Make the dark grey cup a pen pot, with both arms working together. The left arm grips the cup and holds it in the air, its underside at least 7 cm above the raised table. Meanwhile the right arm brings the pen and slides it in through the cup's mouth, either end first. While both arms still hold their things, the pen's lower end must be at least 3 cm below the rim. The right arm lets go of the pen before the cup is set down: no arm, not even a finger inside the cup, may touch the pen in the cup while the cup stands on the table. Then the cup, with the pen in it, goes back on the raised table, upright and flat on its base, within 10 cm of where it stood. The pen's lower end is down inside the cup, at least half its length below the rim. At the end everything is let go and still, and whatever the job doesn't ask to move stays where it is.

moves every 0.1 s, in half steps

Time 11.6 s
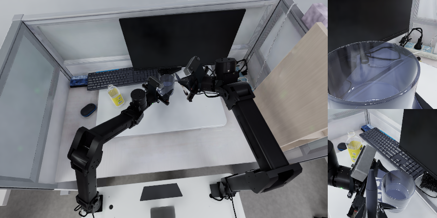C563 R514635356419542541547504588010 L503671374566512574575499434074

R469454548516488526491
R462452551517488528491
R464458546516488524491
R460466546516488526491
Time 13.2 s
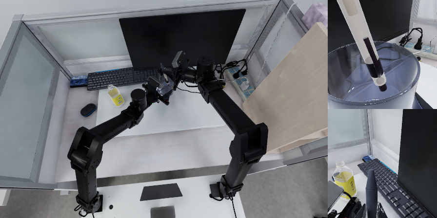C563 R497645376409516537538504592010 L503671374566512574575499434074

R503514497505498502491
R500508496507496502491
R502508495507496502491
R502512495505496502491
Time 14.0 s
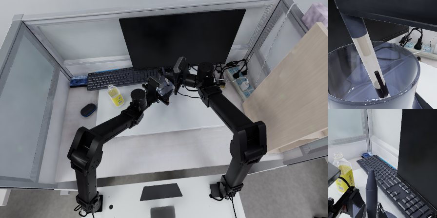C563 R499651375409515537538503592010 L503671374566512574575499434074

R501504497
hold
R497500497
R497500497
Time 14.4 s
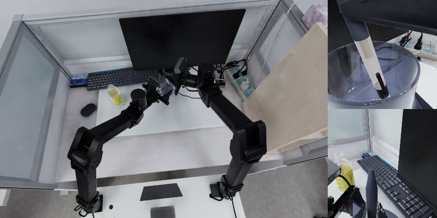C563 R499652375408514537537502593010 L503671374566512574575499434074

hold
hold
hold
hold
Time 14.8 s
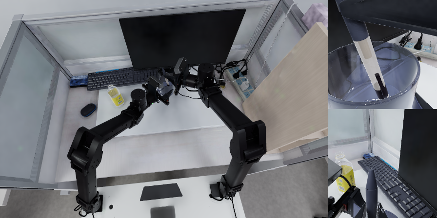C563 R499651375408514536537502593010 L503671374566512574575499434074

hold
R500508500
R500516500
R500512500500500500525
R500504500500502500525
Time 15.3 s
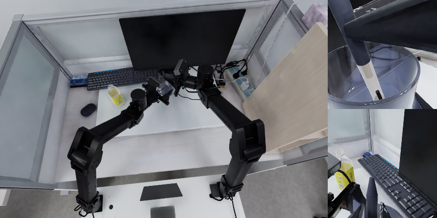C563 R499654374408514536537502593024 L503671374566513574575499434074

R500498500502500499518
hold
hold
hold
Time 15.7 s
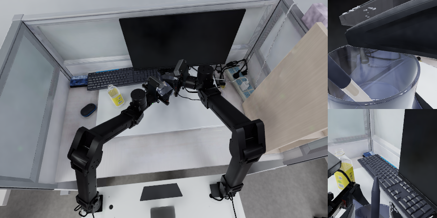C563 R499654374408514536537502593034 L503671374566513574575499434074

hold
R517488494
R535480486
R556472478499506498500 L500516500
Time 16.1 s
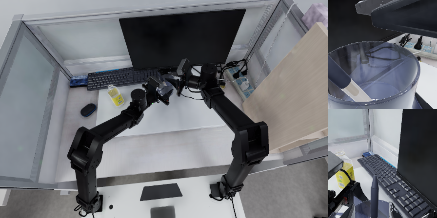C563 R503651373408514537538502593034 L503671374566512574575499434074

R563472474498510494500 L500532500
R541482480496508495500 L500534500
R543486479495512491500 L500556500
R555488477491516488500 L500566500
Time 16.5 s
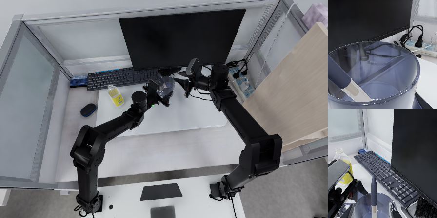C563 R513647369412519543544502590034 L503676374566512574575499434074

R547488482495514491500 L500556500
R542494486495514493500 L499558498
R538500483493514492500 L498558501
R528496489495508493500 L497564499
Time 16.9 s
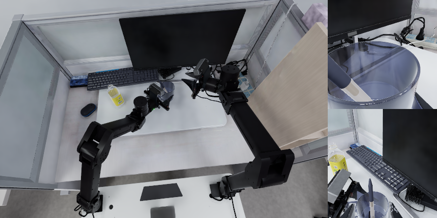C563 R521644366417524550552502586034 L503687374566512574575499434074

R514498497 L497558499
R502506499 L497534499
L497522499
L497516499500500500514
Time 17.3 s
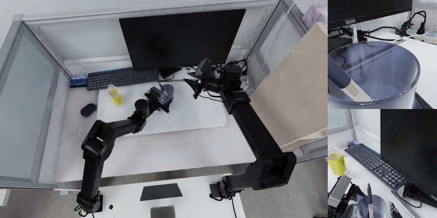C563 R522644366417525550553502585034 L503692374566511574575499434075

L497516499498500501512
L497516499496500501508
L497526497493500503500
L497526497493500503500
L497526497493500503500
L481526479493500503500
